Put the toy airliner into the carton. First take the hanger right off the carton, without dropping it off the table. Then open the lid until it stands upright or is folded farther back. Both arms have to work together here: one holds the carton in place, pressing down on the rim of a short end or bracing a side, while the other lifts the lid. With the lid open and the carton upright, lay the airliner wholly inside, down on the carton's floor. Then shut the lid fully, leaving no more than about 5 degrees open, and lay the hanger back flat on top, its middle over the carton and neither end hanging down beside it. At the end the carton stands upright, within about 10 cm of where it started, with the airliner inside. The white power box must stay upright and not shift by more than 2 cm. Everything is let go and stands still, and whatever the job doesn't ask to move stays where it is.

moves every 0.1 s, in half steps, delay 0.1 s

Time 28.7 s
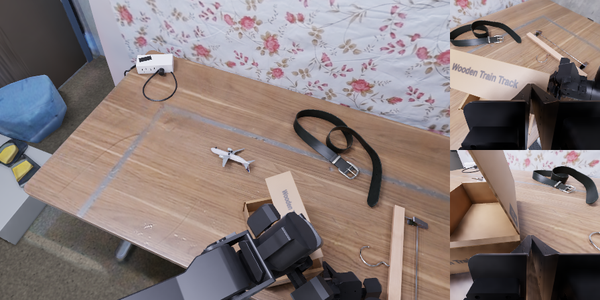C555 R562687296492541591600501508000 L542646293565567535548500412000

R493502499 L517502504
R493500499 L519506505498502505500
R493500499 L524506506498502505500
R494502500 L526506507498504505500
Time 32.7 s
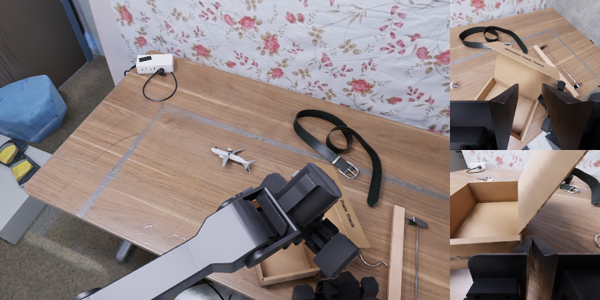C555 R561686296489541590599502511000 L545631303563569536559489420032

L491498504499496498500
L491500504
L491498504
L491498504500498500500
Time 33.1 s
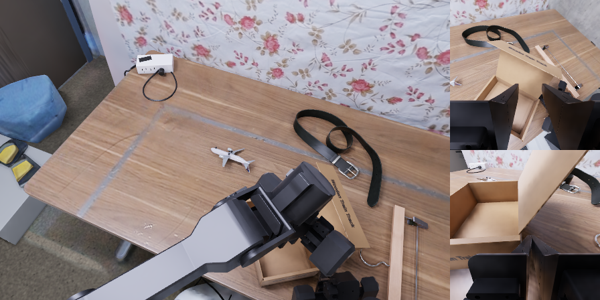C555 R561686296489541590599502511000 L544631303562569537561488421032

L491498504499496498500
L491500504
L493498503497498499500
L493498503
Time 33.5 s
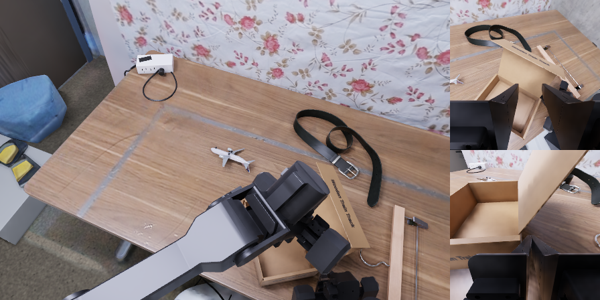C555 R561686296489541590599502511000 L542631304562569538562487423032

L491498504500496500500
L493500503
hold
hold
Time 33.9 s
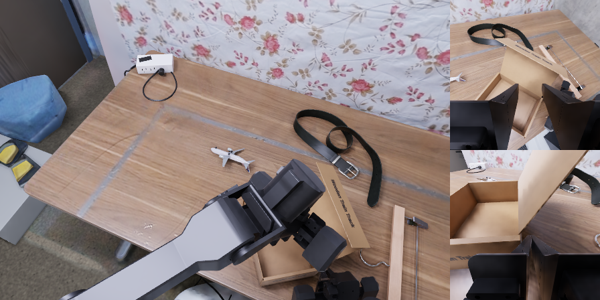C555 R561686296489541590599502511000 L540631305561569538563487424032

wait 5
L499500503497498499500
L499506513495492498500
L500514528491482495500
L497526542487474494500
L494532556482464492500
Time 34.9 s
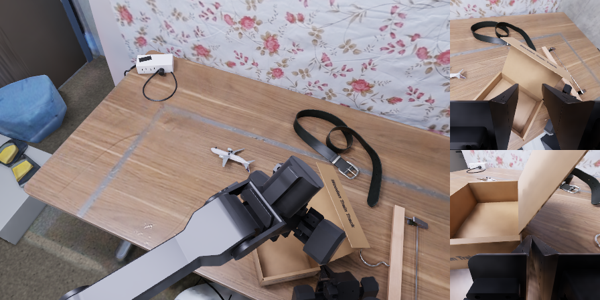C555 R561686296489541590599502511000 L540633308559570540569482430032

L492540566479458491500
L488548574476452488500
L483552580475446486500
L477558587476442484500
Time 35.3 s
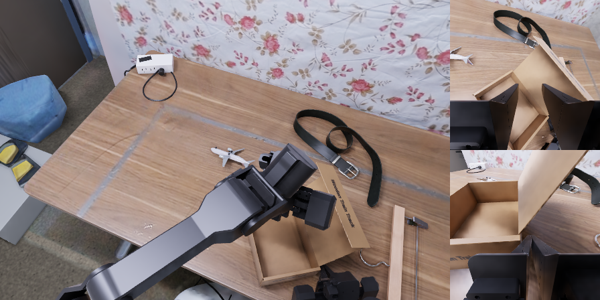C555 R561686296489541590599502511000 L538641322550573547585469458032

L473560588478440483500
L467566591478436483500
L460568589479434480500
L457570586481436480500
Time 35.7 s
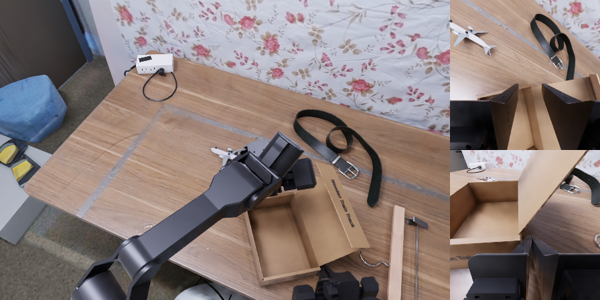C555 R561686296489541590599502511000 L532654339536576554590456502032

L454568583483438479500
L451566578486440480500
L450562569487442479500
L451560561490446480500
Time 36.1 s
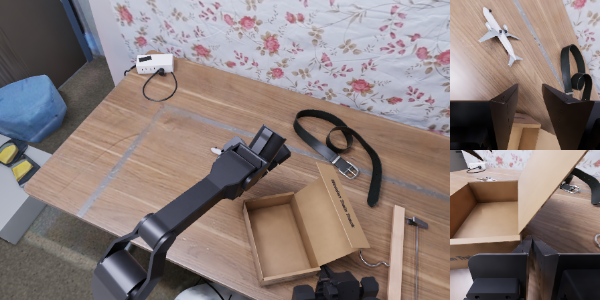C555 R561686296489541590599502511000 L522668355521578558573447544032

L454554553493452483500
L460546544497458486500
L467536535497466488500
L475528525497476493500
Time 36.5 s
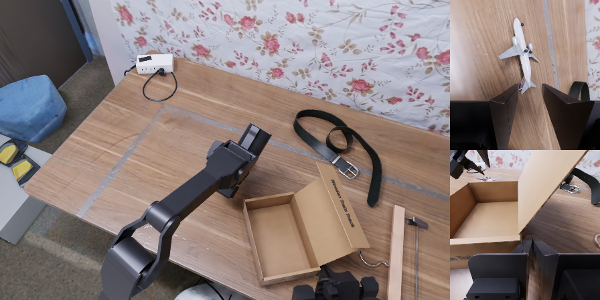C555 R561686296489541590599502511000 L513679365510579560548443567032

L486516514498486494500
L494506507
L499502503
hold
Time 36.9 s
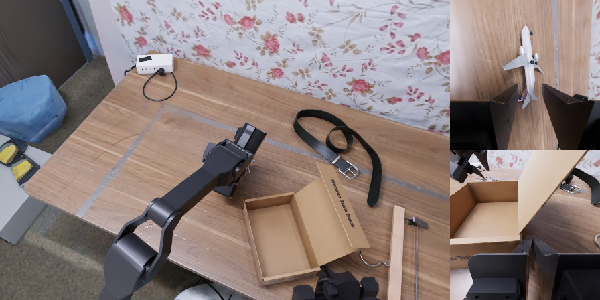C555 R561686296489541590599502511000 L510681368507579560541443571032

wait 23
R509494501496498500500 L500508506500502500500
R516486502491498499500 L504512511500504500500
R520480503488498498500 L504516516500504500500
R519478503488498498500 L502516516500504500500
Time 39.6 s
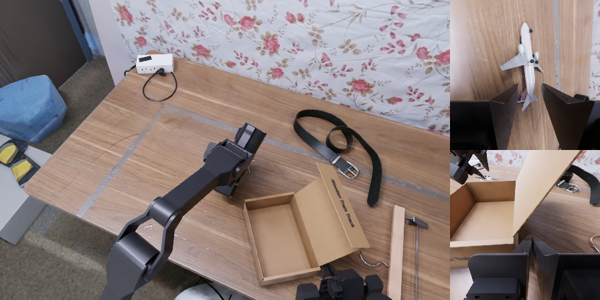C555 R563685297488545589599502512000 L511683369508580560541443571032

R514486503493498499500 L501512513
R517492504497502499500 L501514514
R521494504 L502518516
R528490506500506500500 L503522518
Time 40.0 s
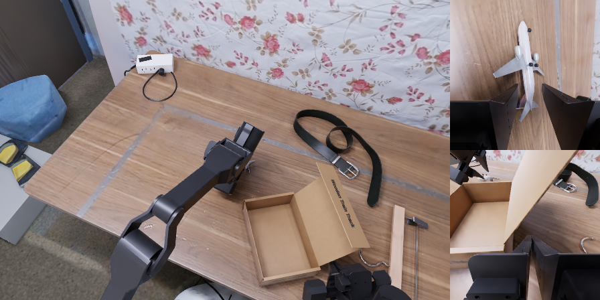C555 R566682297488549587599502512000 L511686372509580560542442570032

R528492506500506500500 L505524517501502502500
R516496502 L501514514
R504500500 L501510508
L500504504500500500469
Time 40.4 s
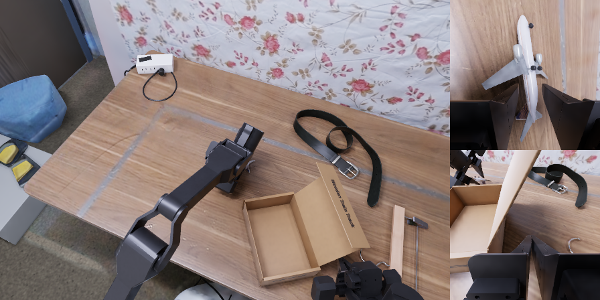C555 R571681298491549587600502509000 L511690375508580560543443570032

L501502502500500500469
L500500500500500500483
L500498500500500500487
L500500500500500500487
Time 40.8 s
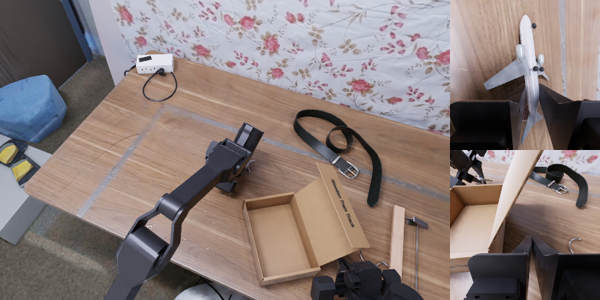C555 R570681298491549587600502509000 L511691376509580560543443570014

L500498500500500500487
R514476503503504501500 L501482497
R529450508507510501500 L500464496
R536434509511514500500 L500432485503500497490
R533430508511514500500 L504410477509500494490
